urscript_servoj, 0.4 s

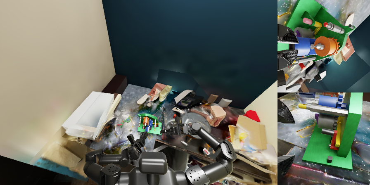R joints -81 -74 86 -101 -146 53 -18, 417 -177 96, 17 68 -71, 6 -72 -69, 69. L joints -46 54 -89 -144 81 -31 57, 397 5 149, 83 -46 -32, -13 -71 69, 13. Camera -75 76 1192, 70 -1 -71, -2 -100 0
servoj([-1.4158, -1.2887, 1.5081, -1.7684, -2.5490, 0.9234, -0.3063]) # right
rq_move(88) # right
servoj([-0.7950, 0.9402, -1.5599, -2.5139, 1.4157, -0.5441, 0.9982]) # left
rq_move(223) # left

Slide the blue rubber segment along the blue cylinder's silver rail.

rq_move(86) # right
servoj([-0.8114, 0.9311, -1.5553, -2.4973, 1.4492, -0.5330, 0.9858]) # left
rq_move(255) # left
